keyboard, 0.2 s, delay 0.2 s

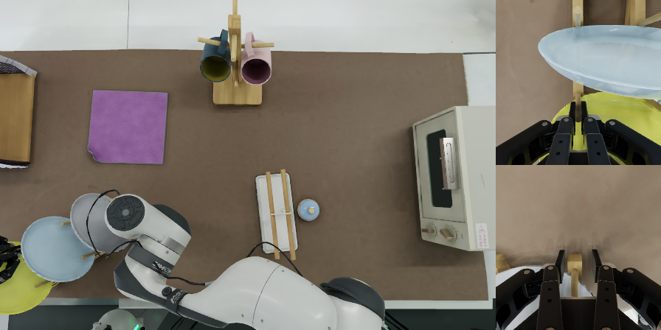R -320 856 -93, -26 95 -18, 56 0 -83, 36. L -580 733 -139, 3 100 2, 56 0 -83, 9. Camera 875, 1 99 11, 100 -1 0

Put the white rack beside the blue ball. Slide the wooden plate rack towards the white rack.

R> w1 x36 L> x9
